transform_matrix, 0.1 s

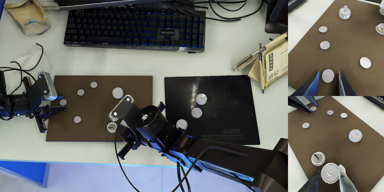R 284 67 50, 46 59 -66, 79 -62 -1, 29. L 349 264 23, 33 -72 -61, -90 -43 1, 32. Camera 23 -9 861, 38 4 -92, 3 -100 -3
right matrix: 0.411 0.787 0.460 0.284 0.518 -0.617 0.592 0.067 0.750 -0.005 -0.661 0.050; gripper: 0.029
left matrix: 0.271 -0.903 0.334 0.349 -0.546 -0.430 -0.719 0.264 0.792 0.013 -0.610 0.023; gripper: 0.032

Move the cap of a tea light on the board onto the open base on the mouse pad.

right matrix: 0.476 0.747 0.465 0.288 0.514 -0.665 0.542 0.032 0.714 -0.019 -0.700 0.051; gripper: 0.018
